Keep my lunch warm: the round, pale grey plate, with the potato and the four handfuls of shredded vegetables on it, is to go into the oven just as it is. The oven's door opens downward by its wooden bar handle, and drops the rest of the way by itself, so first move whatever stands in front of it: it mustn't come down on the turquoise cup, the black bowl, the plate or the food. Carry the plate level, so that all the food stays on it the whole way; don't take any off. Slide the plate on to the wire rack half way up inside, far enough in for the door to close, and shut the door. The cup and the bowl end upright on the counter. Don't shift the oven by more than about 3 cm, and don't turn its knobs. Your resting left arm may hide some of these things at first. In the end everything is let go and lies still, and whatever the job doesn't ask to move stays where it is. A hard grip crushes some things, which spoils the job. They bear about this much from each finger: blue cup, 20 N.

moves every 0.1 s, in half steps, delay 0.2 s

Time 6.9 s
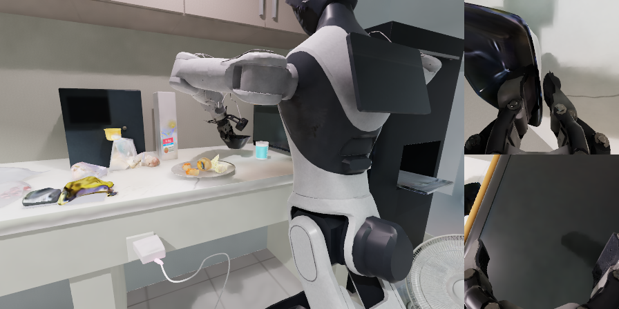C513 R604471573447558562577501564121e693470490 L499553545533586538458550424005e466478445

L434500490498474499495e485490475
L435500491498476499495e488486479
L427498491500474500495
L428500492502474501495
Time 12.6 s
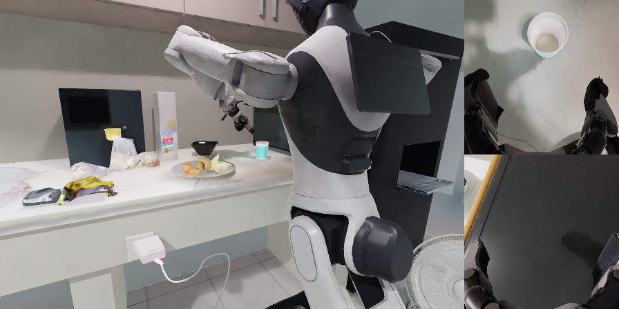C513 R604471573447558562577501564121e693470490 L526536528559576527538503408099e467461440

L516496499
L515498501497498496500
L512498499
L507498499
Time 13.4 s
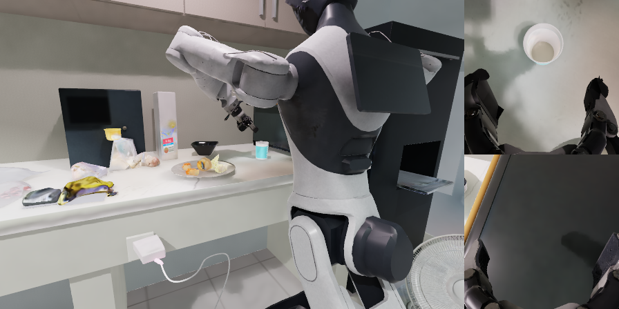C513 R604471573447558562577501564121e693470490 L529535528561575526539501408099e468461441

hold
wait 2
L519520507499504506500
L540542515496508513500
L555552515492510516500
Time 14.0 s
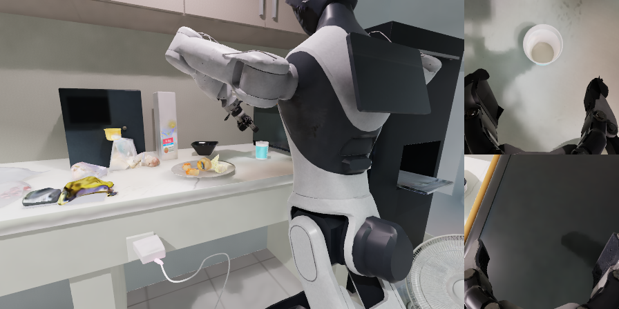C513 R604471573447558562577501564121e693470490 L530537529560575526539501408099e469461443

L537532511496506509500
L532536511497504505495
L537548516497504507495
L542546509497506507493
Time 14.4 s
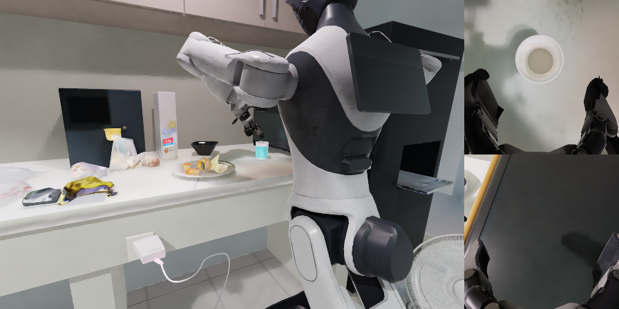C513 R604471573447558562577501564121e693470490 L538545531555581521535501406098e475463452

L533544509498502504492e517536528
L528544511499500502492e511542523
L526540506498500499495
L516518503498500499492
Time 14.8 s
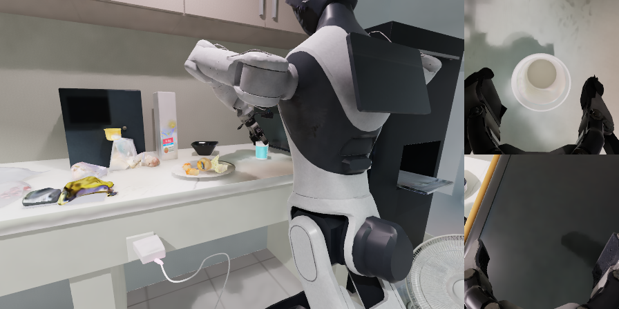C513 R604471573447558562577501564121e693470490 L545554533552583519532501405088e480467457

L505504503500500500492
L501500503500500500492
L502500501500500500492
L502500501500500500492
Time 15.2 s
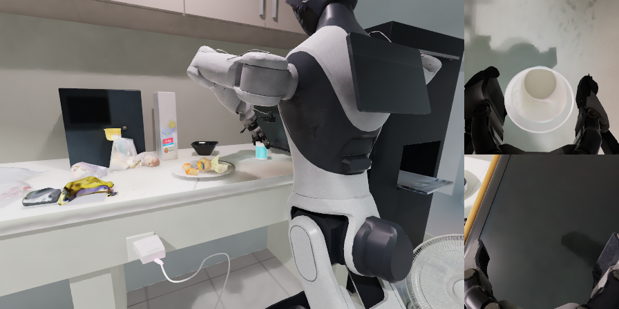C513 R604471573447558562577501564121e693470490 L547556534553583518532501405079e481471459

L502500501500500500492
L500500500500500500492
L500500500500500500492
L500500500500500500492
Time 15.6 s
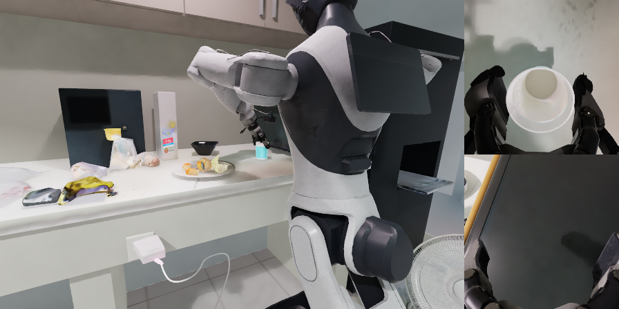C513 R604471573447558562577501564121e693470490 L547556534553583518532501405070e481471459

L500500500500500500495
L500500500500500500495
L502482496500500500506
L503464493
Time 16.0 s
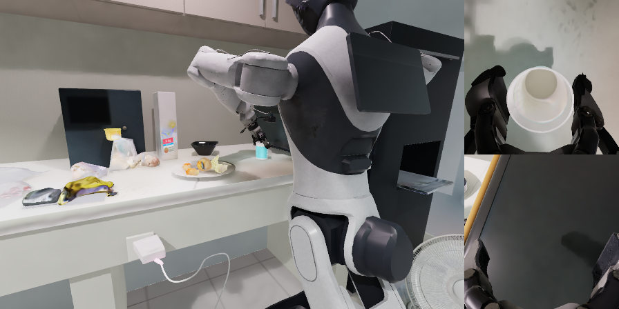C513 R604471573447558562577501564121e693470490 L547556534553583518532501405070e481470459

L503452493
L503452493
L502470496
L501486498
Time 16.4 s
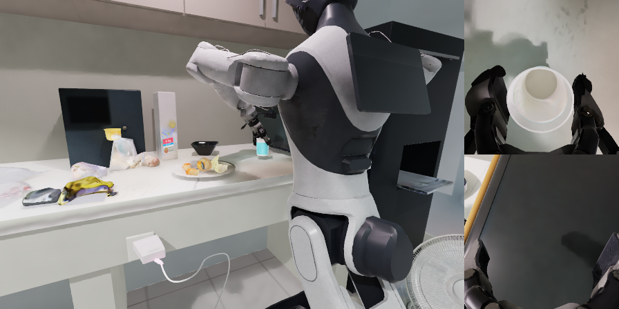C513 R604471573447558562577501564121e693470490 L548549532552583518532500405070e480467458

hold
hold
hold
hold
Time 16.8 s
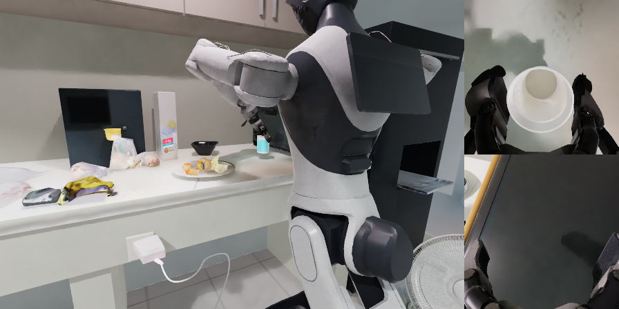C513 R604471573447558562577501564121e693470490 L548548532553583519532501405070e479465456

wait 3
L509500471500508500500
L521502443500518500500
L524502436500520500500
L524500436501520498500
L526498432501522498500e477508482
L524498436500520500500e479510483
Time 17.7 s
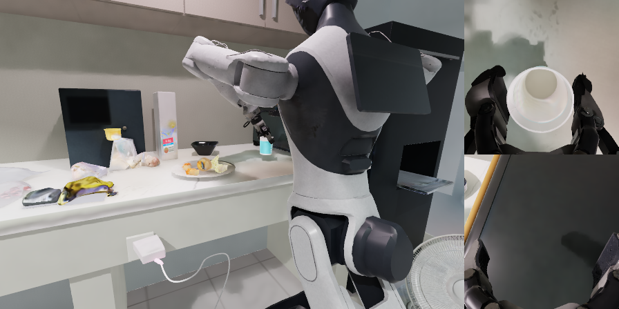C513 R604471573447558562577501564121e693470490 L552548520554583512520501402070e477464454

L527500435498520499500
L527500431500522500500
L524500436501520498500
L522500440501518498500
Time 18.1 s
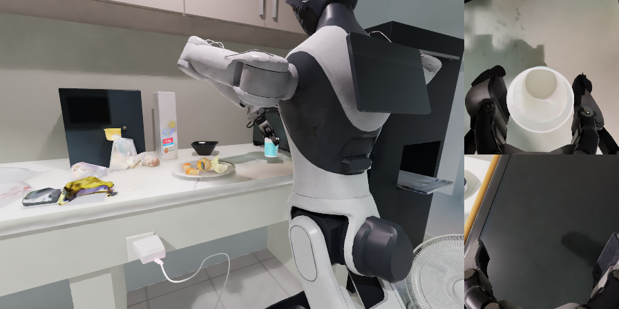C513 R604471573447558562577501564121e693470490 L556548507555583504506500400070e474465451

L520504445500516500500
L519504451500514500500
L513502468500510500500e493512497
L507512486e493520501
